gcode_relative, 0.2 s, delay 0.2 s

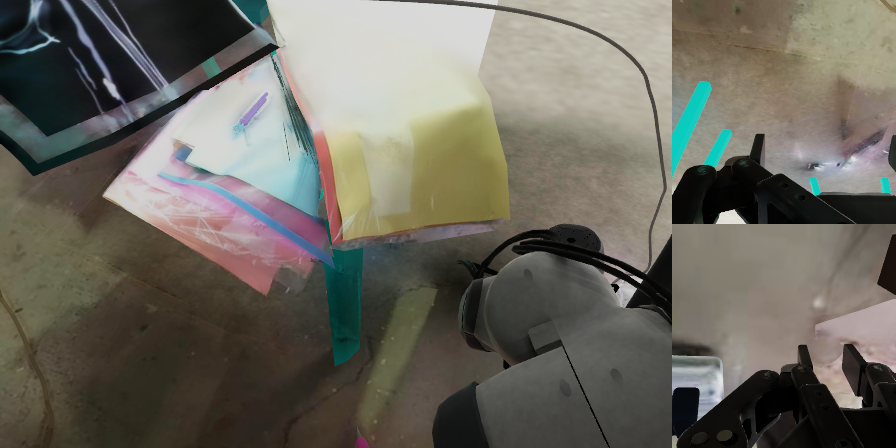R 621 -195 24, 25 -20 -95, 97 12 23, 29. L 352 654 398, 50 1 -87, 0 100 2, 87. Camera -31 0 870, 68 22 -70, 32 -95 0

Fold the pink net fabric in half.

T1 G91 G1 X0.0 Y-0.2 Z0.7 A0.2 B0.1 C0.0 S44.1
